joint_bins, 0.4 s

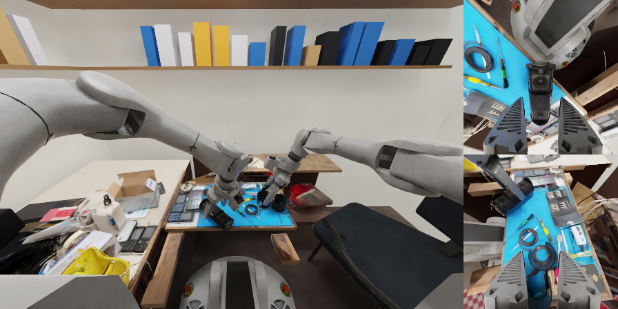R joints -13 -38 -81 -60 20 -21 69, 363 -141 61, 3 42 -91, 100 -10 -1, 91. L joints -16 17 126 -101 -5 40 -62, 277 100 57, 25 26 -93, -71 71 0, 92. Base. Camera -240 24 606, 89 0 -46, -1 -100 0

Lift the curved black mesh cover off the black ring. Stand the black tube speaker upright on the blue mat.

132 134 119 135 133 131 122 197 131 127 131 136 128 122 132 197 128 128 128
